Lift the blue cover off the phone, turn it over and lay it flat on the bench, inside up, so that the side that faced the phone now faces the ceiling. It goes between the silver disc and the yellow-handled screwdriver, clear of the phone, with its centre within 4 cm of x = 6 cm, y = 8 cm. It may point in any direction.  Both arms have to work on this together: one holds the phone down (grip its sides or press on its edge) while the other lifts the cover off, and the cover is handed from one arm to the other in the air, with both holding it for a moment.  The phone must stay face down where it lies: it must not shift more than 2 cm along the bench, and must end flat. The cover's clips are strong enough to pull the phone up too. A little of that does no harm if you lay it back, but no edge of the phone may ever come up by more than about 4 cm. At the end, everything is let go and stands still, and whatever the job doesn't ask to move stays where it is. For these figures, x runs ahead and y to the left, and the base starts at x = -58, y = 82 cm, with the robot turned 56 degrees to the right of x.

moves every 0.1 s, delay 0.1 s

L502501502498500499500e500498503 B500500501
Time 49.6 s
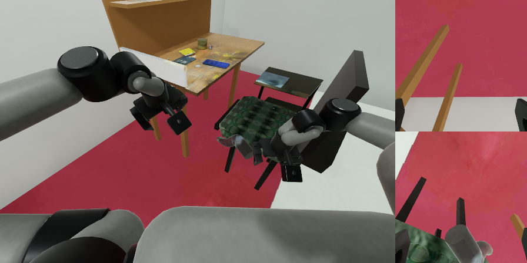C545 R564618322498600502400498504090e623554261 L479580338500595531423520439089e412545261

R498499499 L504500506493498495500e502492512
R498499499 L509501513487494489500e505483523
L512499522482490486500e509474533
L513491532481487486500e516465541
L511489540481483487500e522460543
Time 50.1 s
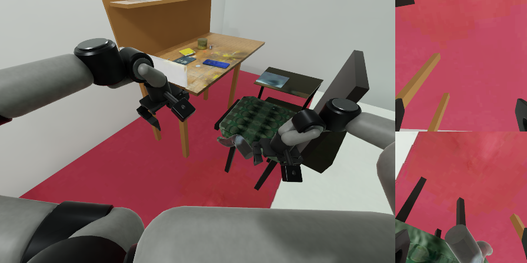C545 R564618322498600502400498504090e623554261 L483583342514599508433515427089e415538270

L506489546482478489500e528458542
L499485553485474492500e533457539
L492479557490473495500e536459534
L487474556496474497500e535463527
L486471550501477499500e532468519
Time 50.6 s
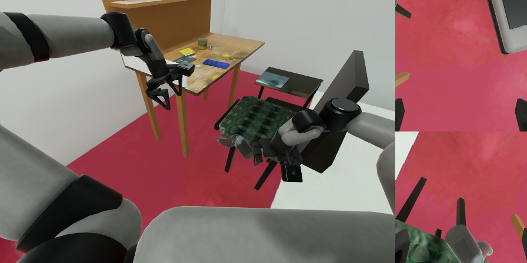C545 R564618322498600502400498504090e623553260 L483580365532594488472497404089e429521288

L487472540503482501500e526476513
L492477526503490501500e518484508
L497485513503496500500e508492503
L499491505
L500492503
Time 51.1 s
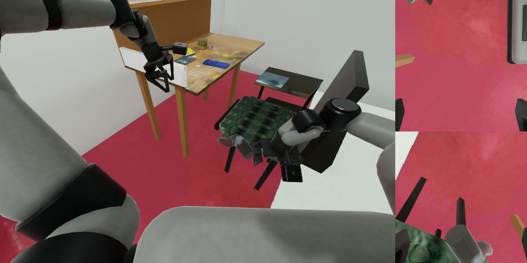C545 R564618322498600502400498504090e623553260 L478574379534594496494498400089e438513294

L500492503
L500492503
L500492503
L500494502
L499496501
L499498501
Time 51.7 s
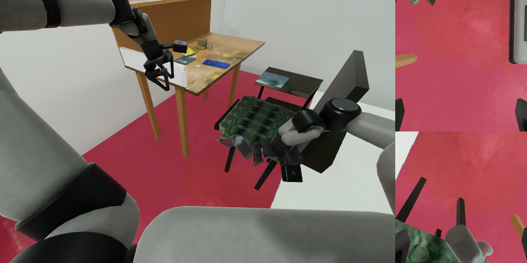C545 R564618322498600502400498504090e623553261 L479572379534594497494499400089e439512293

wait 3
R498499502500501501500e499501501
R492496507499505505500e498502503
R484491514497511509500e497503506
R476484522496516514500e495503511
R468477528495519518500e493504514
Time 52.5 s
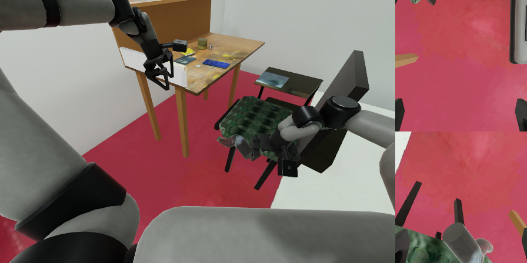C545 R561616325490599500401490514090e623554262 L479572379534594497494499400089e439512293

R464471535494522521500e492503517
R461466540492525523500e489502521
R460462544489526524500e487500524
R460459547488526523500e485498527
R461458548486526522500e483495529
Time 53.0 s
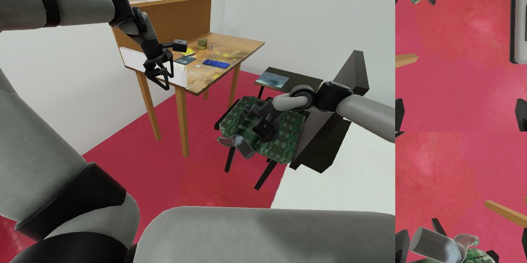C545 R546603342457590499423464552090e619554270 L479572379534594497494499400089e439512293

R462459546485525521500e481491529
R464463543483524518500e479488530
R465467539482522515500e477486529
R466471533482520512500e476484528
R468476527482518509500e476482525
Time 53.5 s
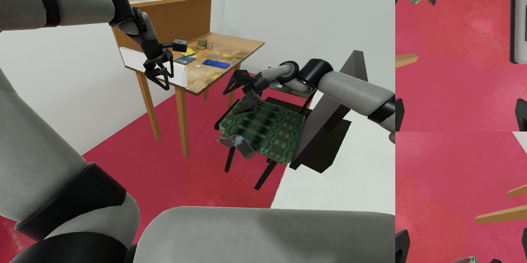C545 R531585365429571504470465589090e611549284 L479572380534594497494499400089e439512293

R471482521482516506500e476481522
R474486516484514503500e477482519
R477489510486511502500e479483516
R480492505488508501500e482485512
R486497503491505500500e486489509
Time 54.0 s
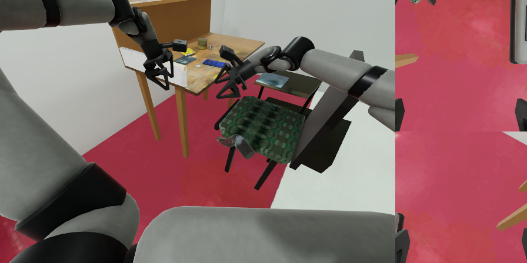C545 R520577377423564507501491600090e601541294 L478572380534594497494499400089e439512293

R490498501495503500500e491494506
R494500499e496498503
R496501497
R496502497
R496502497
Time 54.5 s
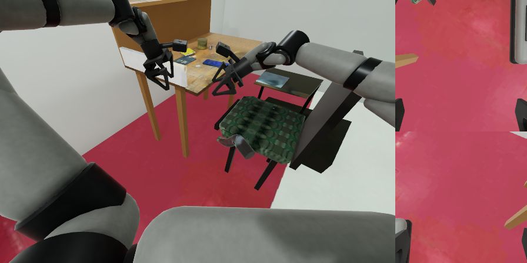C545 R517576378423564507507498600090e597538296 L478572380534594497494499400089e439512293

R497502497
R497501498
R498501499
R498500499
hold
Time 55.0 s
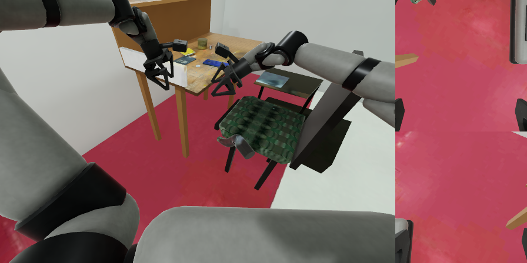C545 R516576378423564506507499600090e597538296 L478572380534594497494499400089e439512294

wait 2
B505502498
B509504496
B513506494
B516508493
B517509492
B518509492
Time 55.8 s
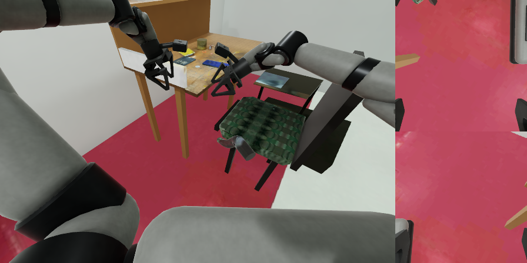C546 R514572376423564505506499600090e595534294 L476568377534594498494499400089e437508291

B518509492
B518508492
B517508492
B517508492
B517508492
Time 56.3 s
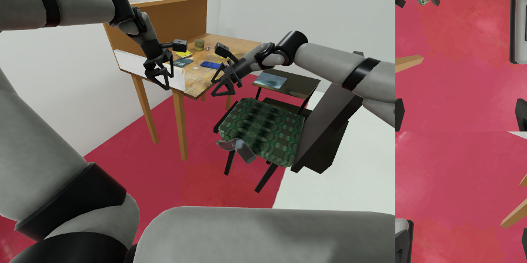C546 R511572378423564505506499600090e593533297 L474567379534594498495499400089e435507293

B517509492
B518509492
B518509492
B518509493
B517509492
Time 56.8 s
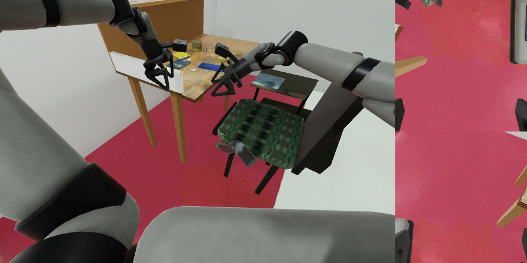C545 R516571378423564506507499600090e597532296 L478566380534594497494499400089e438507294

B517508492
B517508492
B517508492
B517509492
B517509492
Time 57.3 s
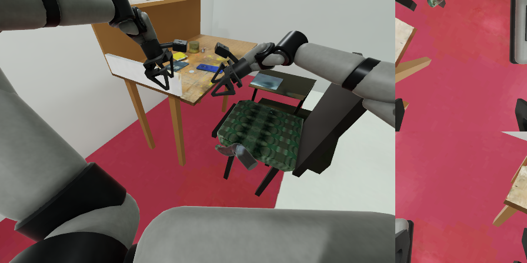C546 R509571376423564506507499600090e590532295 L471566378534594497494499400089e431506292

B517509492
B518509492
B518508493
B518508493
B517508492
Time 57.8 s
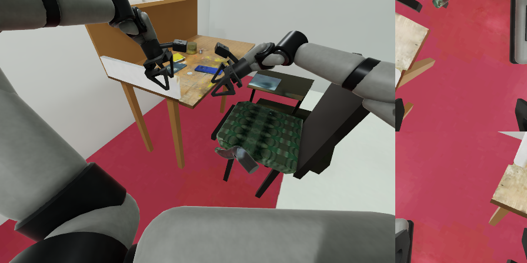C546 R512571377423564506507499600090e593532295 L474566378534594497494499400089e435507292

B517509492
B517509492
B517509492
B517509492
B517509492
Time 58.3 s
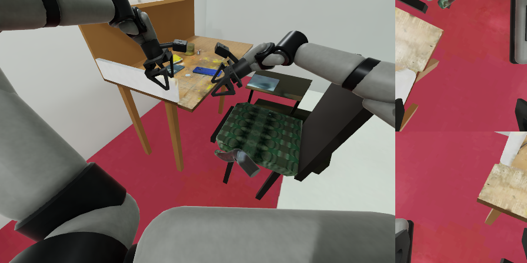C545 R510569376423564506508499600090e591530293 L472565378534594497493499400089e432505292

B517508492
B517508492
B517508492
B517509492
B518509492
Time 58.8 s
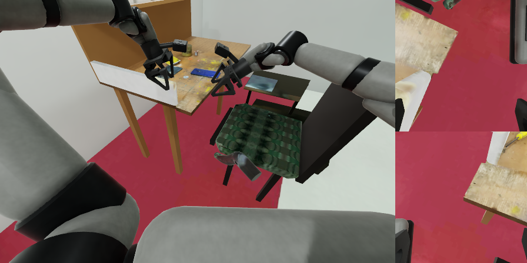C546 R512573377423564505506499600090e593534296 L474569378534594498494499400089e435509292

B518509492
B518509492
B517509492
B517509492
B517508492
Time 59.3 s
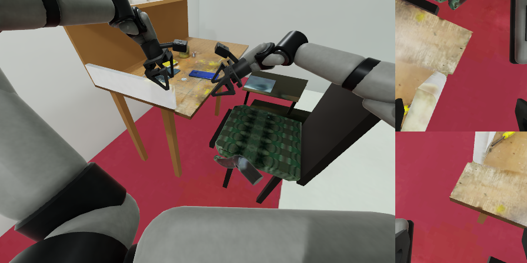C546 R514575375423564506507499600090e595536293 L476571376534594497494499400089e436511290

B517508493
B517508493
B517509492
B517509492
B517509492
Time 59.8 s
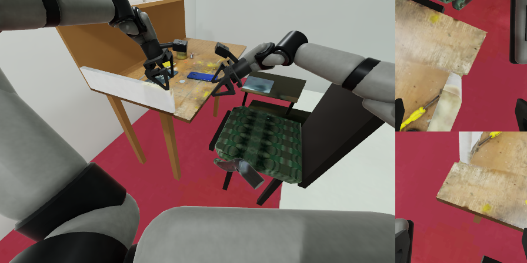C545 R517571381423564506507499600090e598533299 L479567382534594497494499400089e440507296

B517509492
B517508492
B518508492
B518508492
B518509492
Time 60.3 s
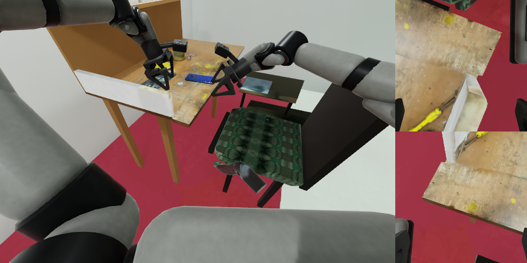C547 R515573371423564504504499600090e598534292 L478569372534594498496499400089e440509285

B517509492
B517509492
B517509493
B517509493
B517509492
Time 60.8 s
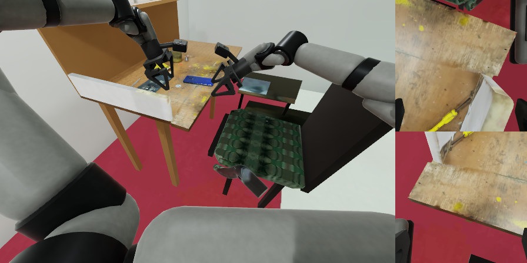C546 R514572377423564505506499600090e595533296 L476568378534594498495499400089e437508292

B517509492
B517508492
B517508492
B517508492
B517509492
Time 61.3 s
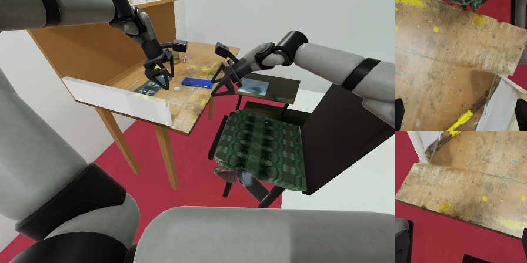C546 R513576372423564506507499600090e594537290 L476572374534594497494499400089e436512288

B517509492
B517509492
B517509492
B517509492
B517509492
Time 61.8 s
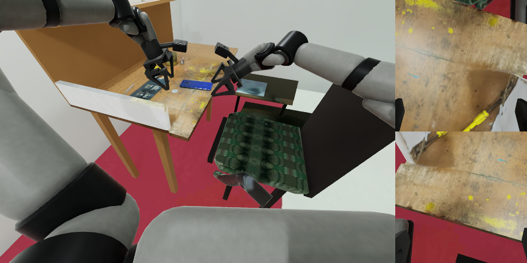C546 R512572377423564505506499600090e594534296 L474568378534594498495499400089e435508292

B517508492
B517508492
B517508492
B517509492
B517509493
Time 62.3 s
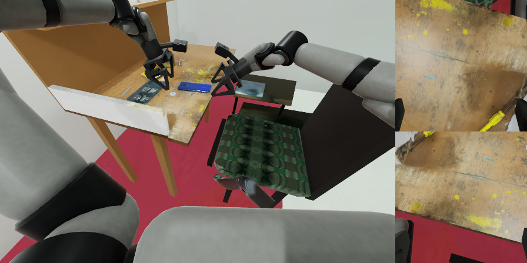C546 R517570373423564505506499600090e598531292 L479565375534594498494499400089e440506288

B517509493
B517509492
B517509492
B517509492
B517508492
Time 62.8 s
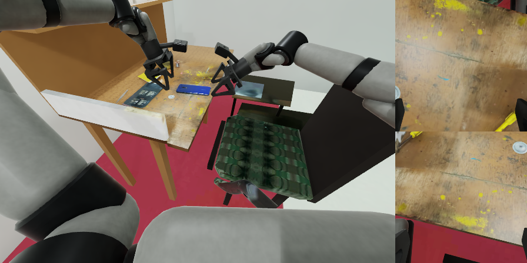C546 R514572377423564505506499600090e596534296 L476568378534594498495499400089e437508292

B517508492
B517508492
B517509492
B517509492
B517509492
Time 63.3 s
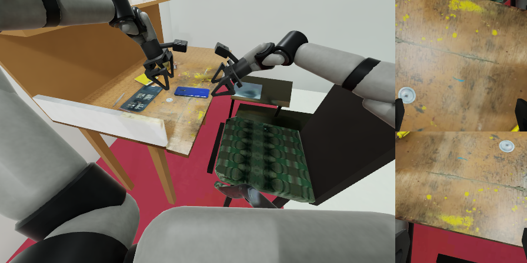C546 R515572375424564507508499600090e595533293 L477568377534594497493499400089e437508292

B517509492
B517509492
B517509492
B517508492
B517508492
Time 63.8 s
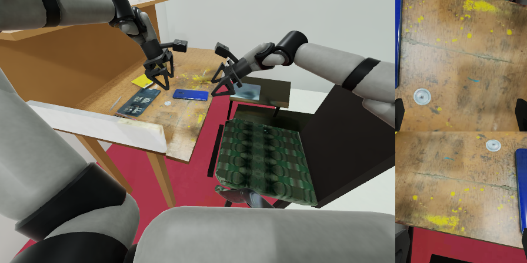C546 R509572373423564505506499600090e591534292 L471568375534594498495499400089e432508288

B517508492
B517509492
B517509492
B517509493
B517509493
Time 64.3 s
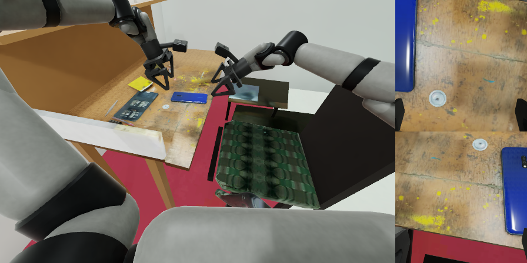C546 R515572379423564505506499600090e596533298 L477567381534594498494499400089e437508294

B517509492
B517509492
B517509492
B517508492
B517508492
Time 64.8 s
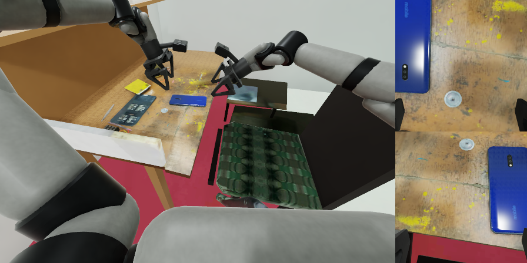C546 R512573374423564505506499600090e594534293 L474568376534594498494499400089e435509289

B517508492
B517509492
B517509492
B517509492
B517509492
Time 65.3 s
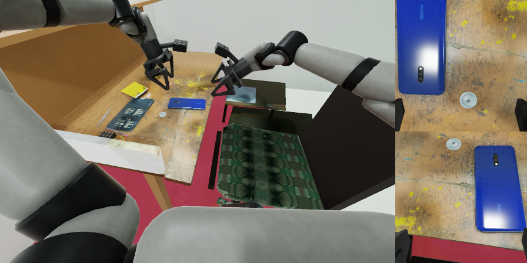C546 R510569375423564506507499600090e591530293 L472564376534594497494499400089e432504290

B517508492
B517508492
B517508493
B517508493
B517508492
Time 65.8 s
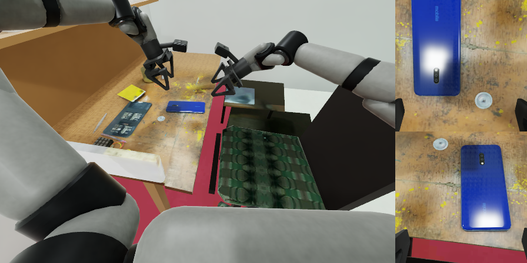C546 R513573377423564506507499600090e594535295 L475569378534594497494499400089e436509292

B517508492
B517508492
B518508492
B513506495
B509504497
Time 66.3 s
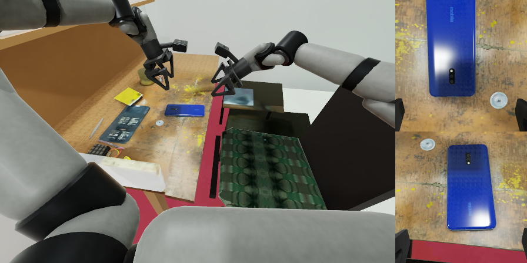C547 R512574377423564506508499600090e593535295 L474570379534594497493499400089e434510293

hold
hold
hold
hold
R493512500500499499500 L498515500
R485525500 L496530501
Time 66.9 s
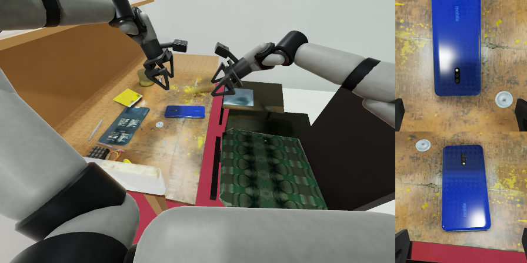C546 R512572376423564505506499600090e594533295 L475568377534594498495499400089e436508290

R483527500 L496534500
R484529499499498500500 L494544497496499500500
R486526502 L494545497497499500500
R485524501 L494542498e494522506
R490517499 L497530497e495517504
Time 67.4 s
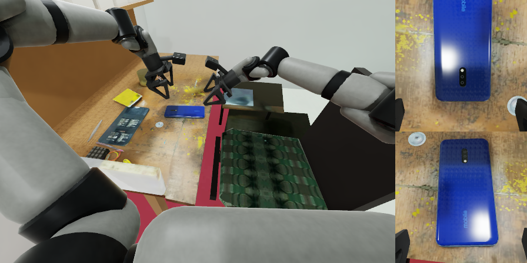C546 R505584376424565503504500600090e589539298 L472579378534594500496501400089e435512292

R492513500 L499526496497499500500
R495512503 L497521499
R493513502501499500500 L497523499
R493513500 L497523498
R495511500 L498521498
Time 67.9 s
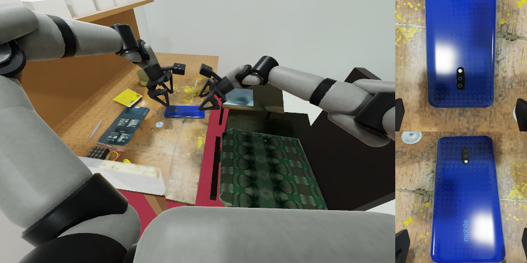C546 R501589376424565502503500600090e586543300 L472587378534594499497500400089e434516293

R496508500 L498518498
R497507500 L498517498
R498508500 L498517498
R498508500 L497517498
R497508501 L497517497
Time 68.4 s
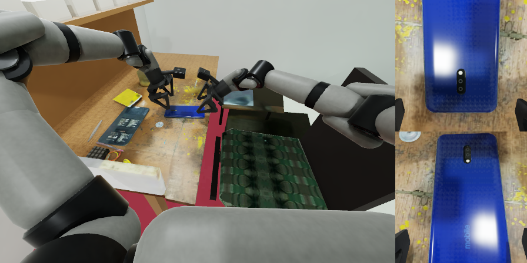C546 R499592376424565502503500600090e585544300 L472590378534594499496500400089e434518294

R498507501 L497516497
R499505500 L498514497
R500503501 L499513497
R500503501 L499512498
R501502501 L499512497
